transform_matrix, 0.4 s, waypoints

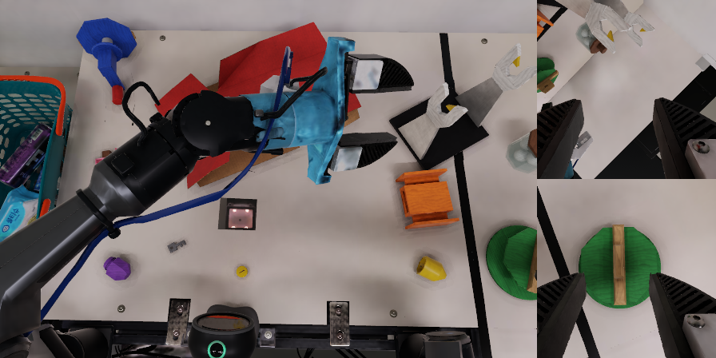R 128 -474 123, 47 -18 -86, -35 -94 1, 53. L 316 -176 280, 27 -89 -36, 69 -8 72, 58. Camera 110 -32 700, 27 1 -96, 1 -100 -1
right matrix: 0.813 -0.346 0.469 0.128 -0.295 -0.938 -0.181 -0.474 0.502 0.008 -0.865 0.123; gripper: 0.053
left matrix: 0.667 0.693 0.273 0.316 0.448 -0.080 -0.890 -0.176 -0.595 0.716 -0.364 0.280; gripper: 0.058

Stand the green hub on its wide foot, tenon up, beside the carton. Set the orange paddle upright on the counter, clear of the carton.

right matrix: 0.812 -0.346 0.469 0.128 -0.295 -0.938 -0.182 -0.474 0.503 0.009 -0.864 0.123; gripper: 0.052
left matrix: 0.325 0.927 0.188 0.306 0.475 0.012 -0.880 -0.222 -0.818 0.375 -0.437 0.197; gripper: 0.051
